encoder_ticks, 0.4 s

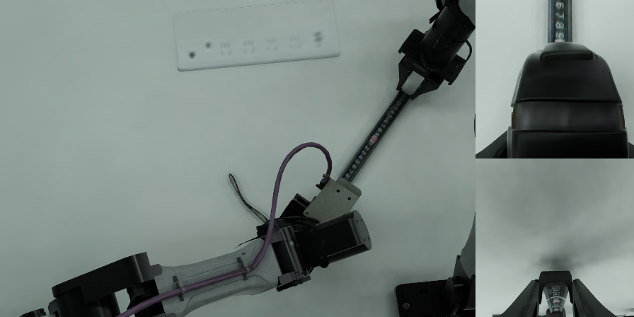R joints -4 138 107 -83 -16 35, 365 -309 27, -36 30 -88, -67 -75 2, 23. L joints -77 120 78 -23 -17 -32, 156 -121 40, 38 -33 -86, -66 -75 1, 48. Camera 48 24 1053, 21 -2 -98, -10 -100 0
2004,3615,3265,1108,1868,2445,23,1174,3411,2938,1786,1855,1686,48

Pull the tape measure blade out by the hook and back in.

1994,3619,3274,1103,1861,2444,17,1176,3413,2945,1772,1864,1699,4
